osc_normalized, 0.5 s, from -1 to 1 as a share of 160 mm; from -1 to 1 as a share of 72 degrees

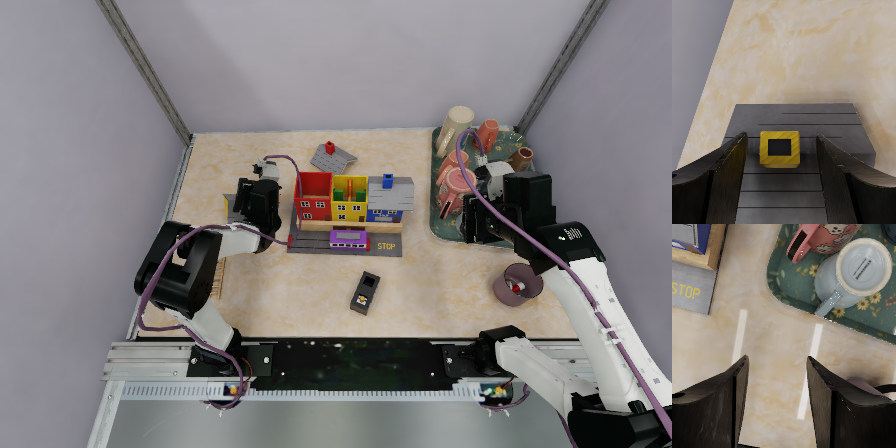R 256 -259 211, 69 13 -71, 18 -98 0, 43. L 424 304 91, 83 46 -32, 26 -82 -51, 49. Camera -110 21 863, 50 3 -87, 0 -100 -3

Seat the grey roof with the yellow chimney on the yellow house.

[0.000, 0.000, 0.000, 0.000, 0.000, 0.000, 0.06, 0.003, 0.001, 0.002, -0.001, -0.004, 0.005, 1.00]
